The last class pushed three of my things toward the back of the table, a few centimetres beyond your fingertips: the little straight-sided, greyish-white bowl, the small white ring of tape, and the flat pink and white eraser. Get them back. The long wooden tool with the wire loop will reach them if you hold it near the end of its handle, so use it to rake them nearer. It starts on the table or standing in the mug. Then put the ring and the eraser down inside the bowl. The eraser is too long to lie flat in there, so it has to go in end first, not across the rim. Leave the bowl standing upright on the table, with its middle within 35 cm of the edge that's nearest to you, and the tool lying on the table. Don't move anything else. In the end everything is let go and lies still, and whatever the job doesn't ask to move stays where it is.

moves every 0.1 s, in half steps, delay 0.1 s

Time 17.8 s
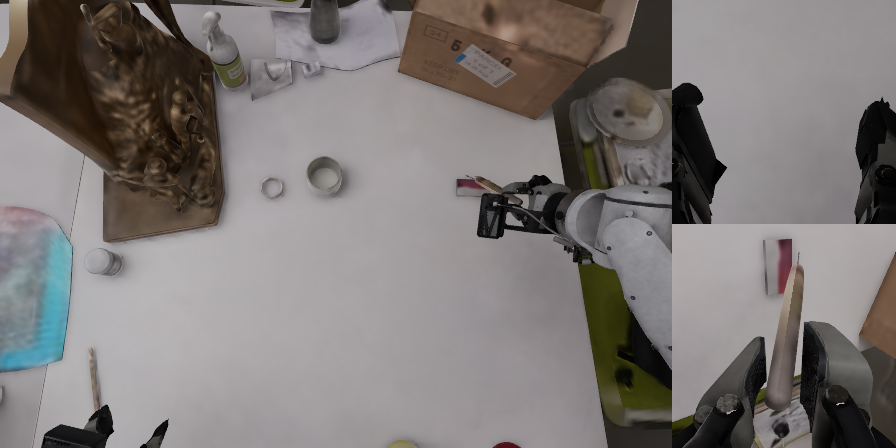C576 R580677312479587544505456590019e615617208 L420675223514564576598500481080e413630096

hold
R499498503
R499498503
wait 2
R508518506501498502490
R516534509501496504490
R516544499
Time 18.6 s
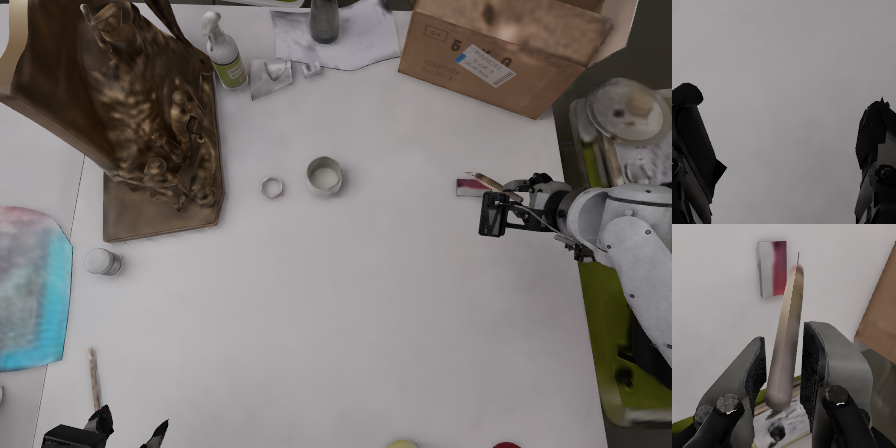C576 R580678313477586545504454589019e615617208 L420675223514564576598500481080e413630096

R506538492
R499522479
R501510470497498499490e532486487
R497500465494502500490e530480488
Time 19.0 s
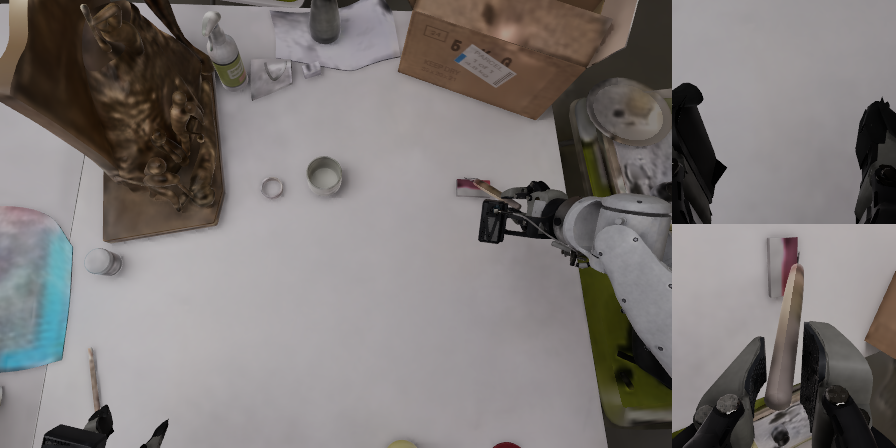C576 R582684311476586545505455589019e617620207 L420675223514564576598500481080e413630096

R497498465493504498490
R481498462496516499490
R469498458498528501490
R456502445498524501490
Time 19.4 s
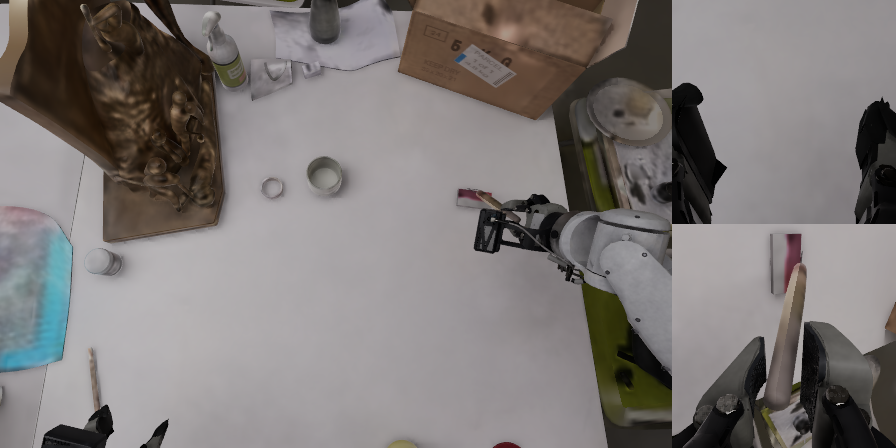C576 R580683305481588545514457589019e622617205 L420675223514564576598500481080e413630096

R457504436498518501490
R462504439498514501490
R470504436498506501490
R474504429
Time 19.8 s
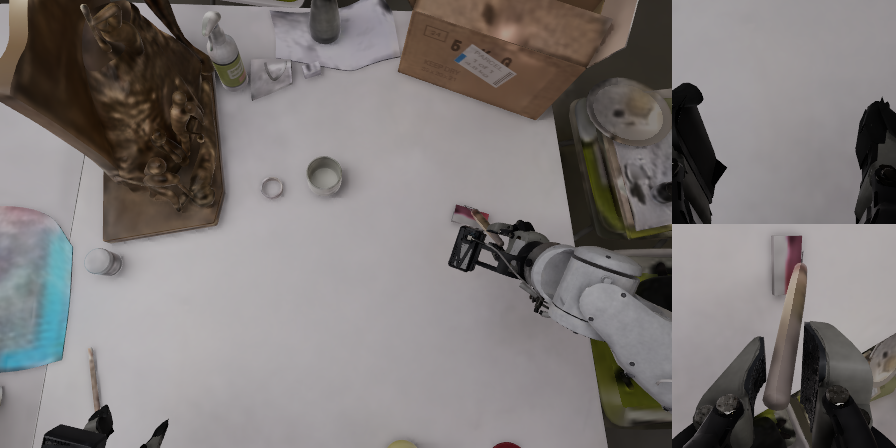C576 R572683293488588547527458587020e627618201 L420675223514564576598500481080e413630096

R476504430
R476504430
R478504427
R478504429
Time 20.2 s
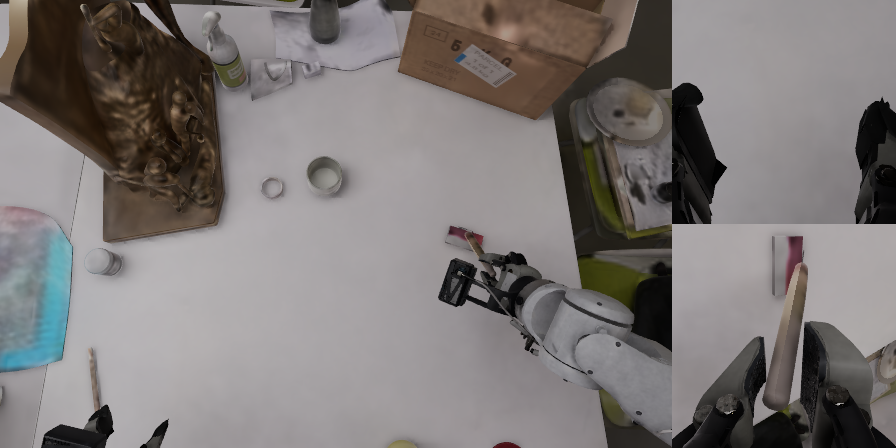C576 R567683280488587547527458586020e632619197 L420675223514564576598500481080e413630096

R478504429
R479504427
R480506429e514514485
R479506431e511514488
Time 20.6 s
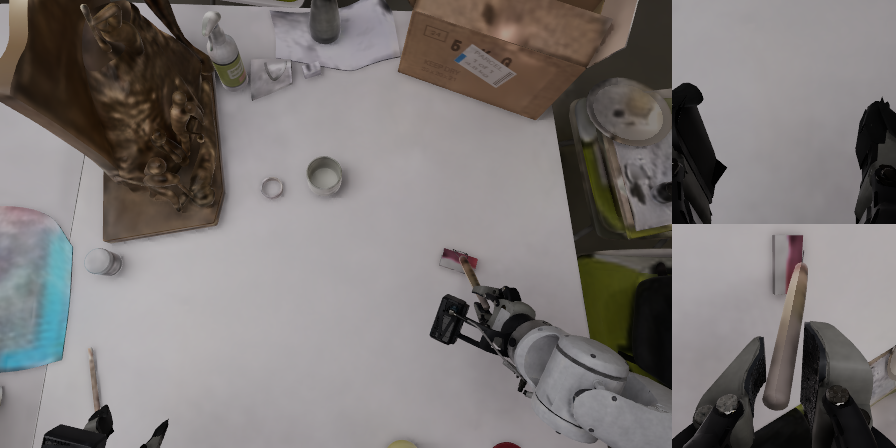C576 R563682266488587547527457586020e636619194 L420675223514564576598500481080e413630096

R476504430
R480504433
R483504438
R489498455
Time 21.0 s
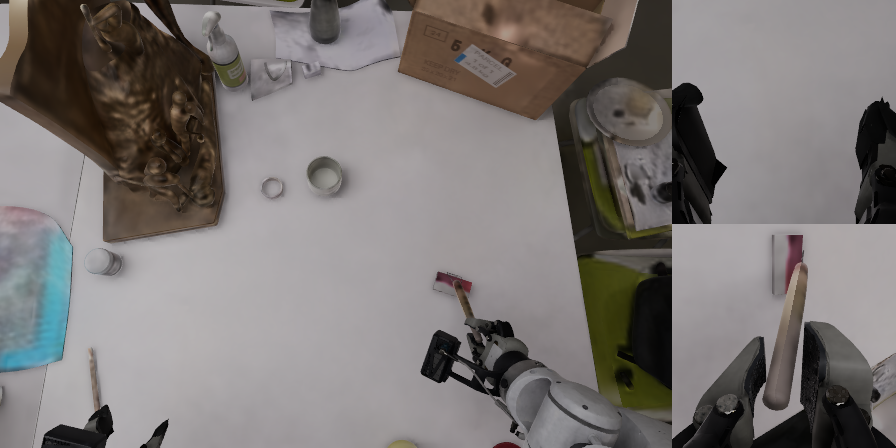C576 R559683253487588547527458587020e638621192 L420675223514564576598500481080e413630096

R492492471
R499470498
R502450518e498466507
R486454545508494499490e487466517
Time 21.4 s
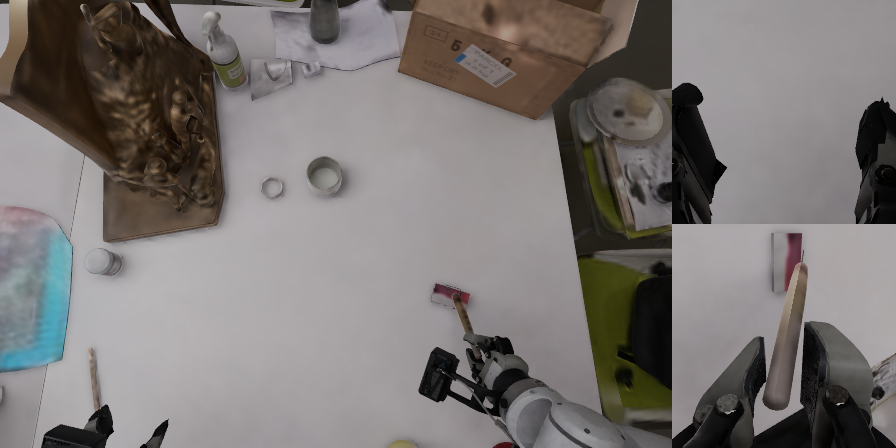C576 R558681248487588545526459587020e639620192 L420675223514564576598500481080e413630096

R467468558513488500490
R467484547508488499490
R465492546508488499490
R457498553511484501490
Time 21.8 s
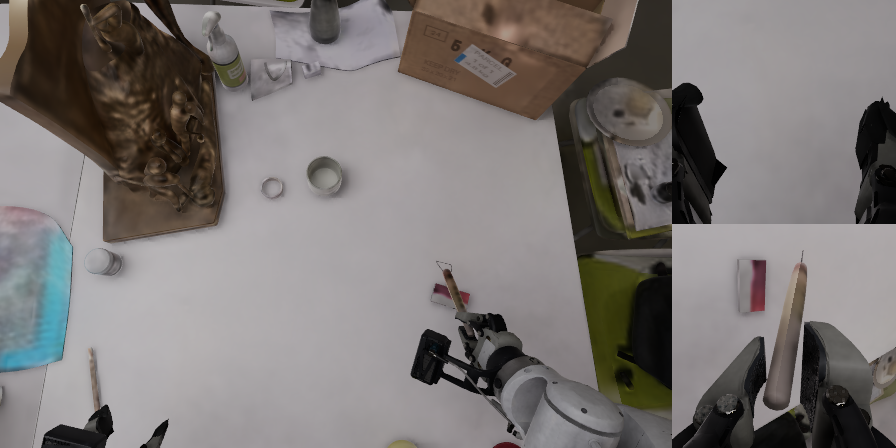C576 R552673259484585550520453586019e634616196 L420675223514564576598500481080e413630096

R454502551511484501490
R457506548510486499490
R455504549510484499490
R455504549511484501490
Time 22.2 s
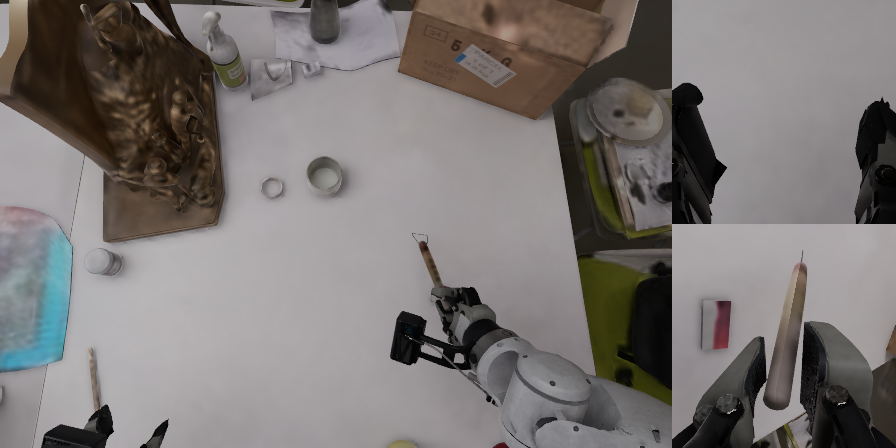C576 R544673269478581554511447584019e628616201 L420675223514564576598500481080e413630096

R456504551511486501490
R455508549510484499490
R453508550510484499490
R456510551510486499490
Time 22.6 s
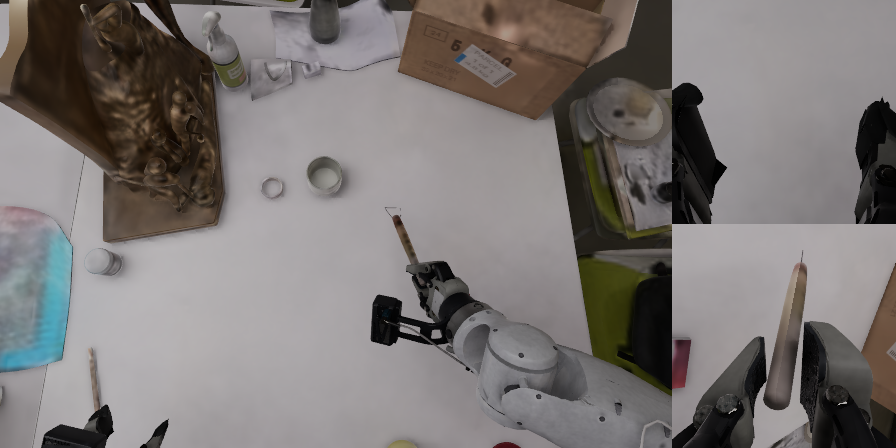C576 R534673279471576558502440580019e621617205 L420675223514564576598500481080e413630096

R456512551511484501490
R456514551509484501490e458520514
R458516550508486499490e455520515
R453514550509486501490
